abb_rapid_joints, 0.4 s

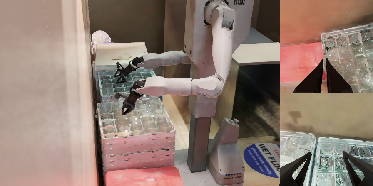R joints 6 -9 0 93 -1 -35 0, 594 -288 274, 78 -6 -62, 2 -99 13, 89. L joints 14 35 -32 -89 56 54 -25, 614 253 283, 48 -4 -88, -18 -98 -6, 9. Torso joints -66. Base. Camera 854 2130 1381, -16 -88 -45, -98 18 0
T_ROB_R: MoveAbsJ [6.0,-8.7,0.3,92.8,-0.8,-35.5,0.3], vmax, fine, tool0;
T_ROB_R: g_MoveTo 89.0;
T_ROB_L: MoveAbsJ [14.3,35.3,-31.9,-89.0,55.9,53.6,-25.3], vmax, fine, tool0;
T_ROB_L: g_MoveTo 8.8;
Set_torso [-66.0];
Set_base [0.0,0.0,0.0];

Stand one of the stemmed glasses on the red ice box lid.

T_ROB_L: MoveAbsJ [16.1,43.5,-35.5,-88.2,60.7,49.4,-22.1], vmax, fine, tool0;
T_ROB_L: g_MoveTo 0.0;
Set_base [-0.1,-0.2,0.0];
